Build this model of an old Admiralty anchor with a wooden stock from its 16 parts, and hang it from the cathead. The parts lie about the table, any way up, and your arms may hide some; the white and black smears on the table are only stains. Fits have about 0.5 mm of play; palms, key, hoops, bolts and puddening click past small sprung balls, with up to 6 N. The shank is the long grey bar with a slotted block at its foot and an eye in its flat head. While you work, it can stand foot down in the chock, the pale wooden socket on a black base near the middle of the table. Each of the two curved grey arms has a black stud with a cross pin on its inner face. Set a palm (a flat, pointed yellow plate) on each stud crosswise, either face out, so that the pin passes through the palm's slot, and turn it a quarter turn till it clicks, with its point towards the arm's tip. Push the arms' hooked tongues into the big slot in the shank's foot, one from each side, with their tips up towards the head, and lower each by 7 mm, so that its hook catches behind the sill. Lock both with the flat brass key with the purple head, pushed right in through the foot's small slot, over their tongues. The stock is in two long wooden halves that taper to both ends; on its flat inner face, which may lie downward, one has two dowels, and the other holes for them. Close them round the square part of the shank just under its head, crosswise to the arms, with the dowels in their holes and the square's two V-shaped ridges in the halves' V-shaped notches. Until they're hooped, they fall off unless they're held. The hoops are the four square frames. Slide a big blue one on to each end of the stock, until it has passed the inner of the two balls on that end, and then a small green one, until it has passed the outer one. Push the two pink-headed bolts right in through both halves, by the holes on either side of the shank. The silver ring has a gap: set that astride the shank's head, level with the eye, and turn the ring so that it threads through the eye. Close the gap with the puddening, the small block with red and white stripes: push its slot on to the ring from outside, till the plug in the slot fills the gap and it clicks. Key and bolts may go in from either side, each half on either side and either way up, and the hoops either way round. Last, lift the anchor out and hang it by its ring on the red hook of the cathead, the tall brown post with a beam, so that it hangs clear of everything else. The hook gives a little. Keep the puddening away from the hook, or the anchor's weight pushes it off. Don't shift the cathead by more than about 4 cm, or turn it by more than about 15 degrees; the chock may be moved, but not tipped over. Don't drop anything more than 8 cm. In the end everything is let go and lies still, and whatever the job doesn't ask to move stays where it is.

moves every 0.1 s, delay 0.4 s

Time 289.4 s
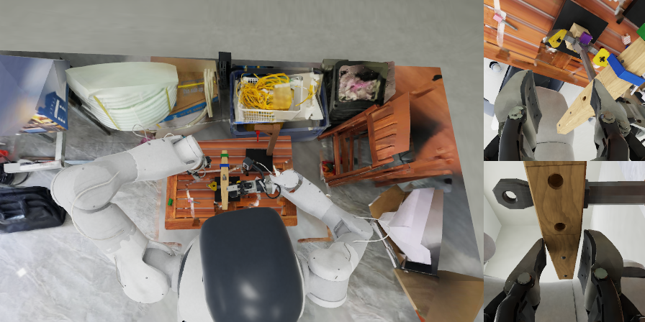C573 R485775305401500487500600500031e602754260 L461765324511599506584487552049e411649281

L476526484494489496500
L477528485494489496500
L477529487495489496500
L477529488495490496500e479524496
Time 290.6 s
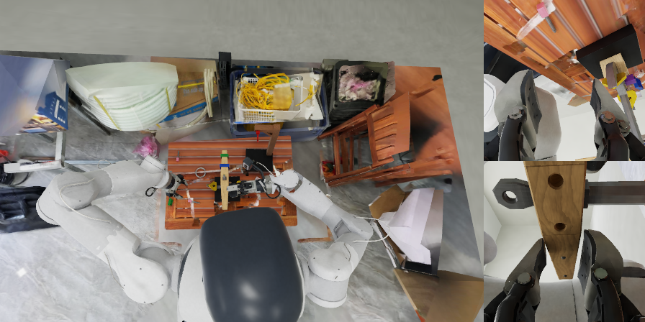C573 R485775305401500487500600500031e602754260 L435797309531595493548491587049e389671278

L496521496496493498500
L497517498498495498500e496518500
L497513498498496498500e495514498
L498510499498496498500
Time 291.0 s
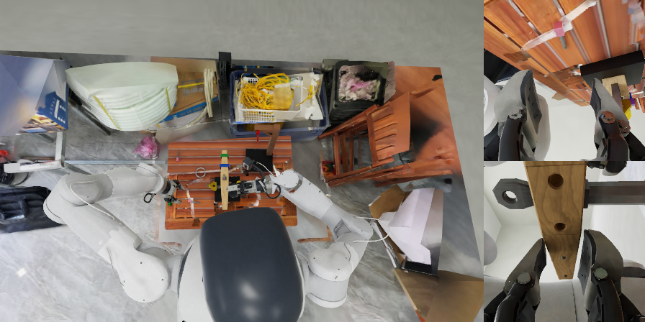C573 R485775305401500487500600500031e602754260 L431807306537592491535495593049e387679280

L500509500498496499500
L500508500499497499500
L500508500499497499500
L499508500499497499500
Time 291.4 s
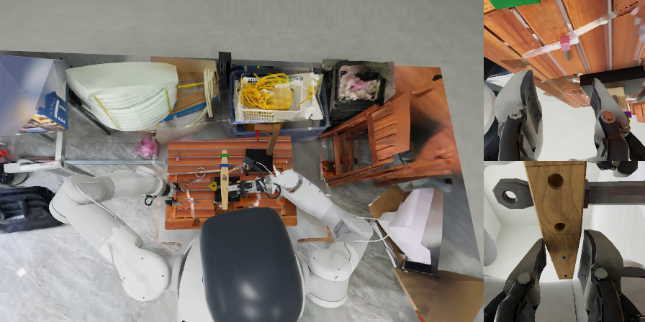C573 R485775305401500487500600500031e602754260 L430815304541591490527498596049e387686281

L500508500499497499500
L500505500
L499503500
hold
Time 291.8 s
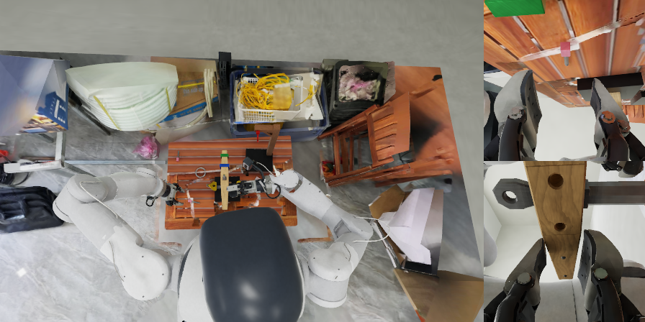C573 R485775305401500487500600500031e602754260 L431817304543590490522500597049e387689281

hold
hold
hold
hold
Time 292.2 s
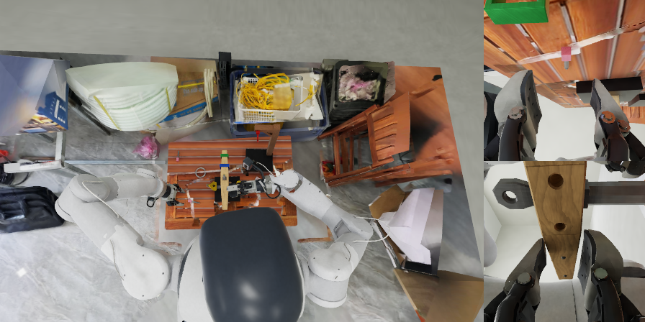C573 R485775305401500487500600500031e602754260 L431819304544589490520501598049e387691282

hold
L505509500500500500480
L509516499500500500480
L509517497499500500487
L504511498
L503509499
L503509499
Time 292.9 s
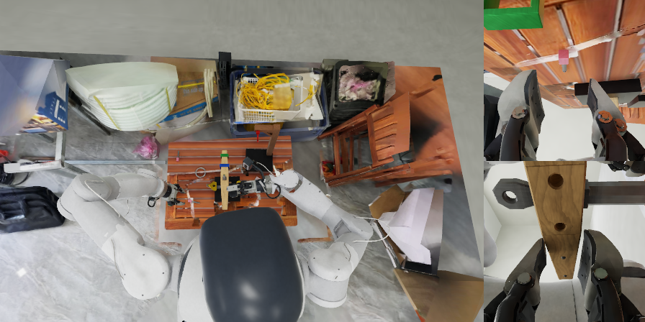C573 R485775305401500487500600500031e602754260 L432821304544589491520500598038e388692283

L504509499
L503508499
L502507499
L501505499
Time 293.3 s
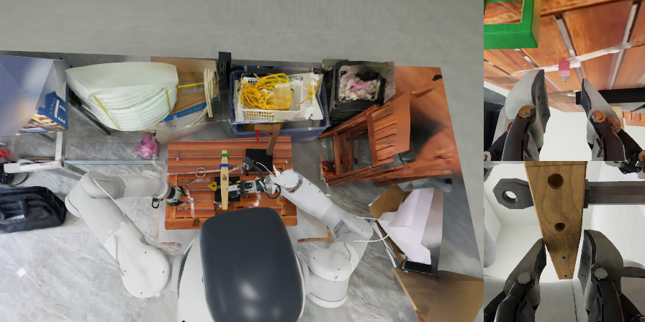C573 R485775305401500487500600500031e602754260 L434826303545589490520501598030e390696285

L501505500
L502506500
L502505499
L501502500
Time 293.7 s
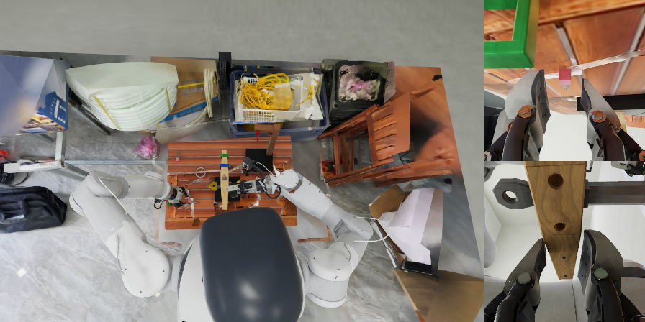C573 R485775305401500487500600500031e602754260 L436829303545589490520501598030e392699286

L499501501
Le497502497
Le496502497
L499500500500500500470
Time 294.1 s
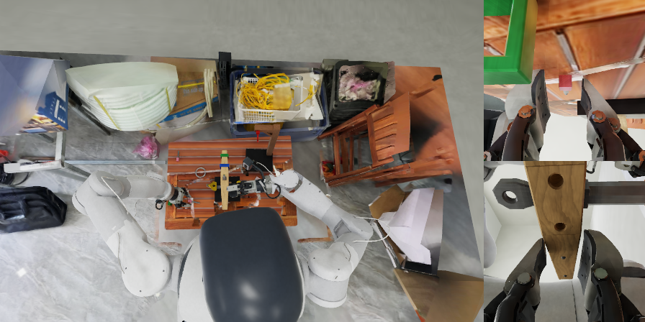C573 R485775305401500487500600500031e602754260 L437831303545589490520501598030e393700287

L499500500500500500470
L499500499500500500483
L499500499500500500489
L499500499500500500489
